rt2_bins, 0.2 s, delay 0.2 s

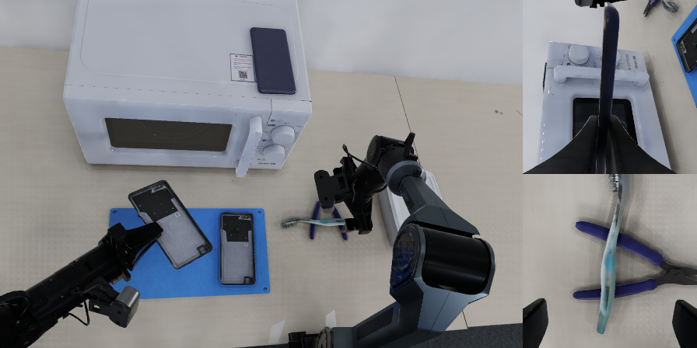R 281 -376 90, -6 -2 -100, 100 4 -6, 88. L 202 11 198, 60 -77 -21, -19 12 -98, 6. Camera -5 -10 867, 41 -22 -88, -8 -98 21

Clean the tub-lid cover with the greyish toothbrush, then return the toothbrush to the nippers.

0 128 128 128 128 128 128 29 126 131 127 133 120 130 255
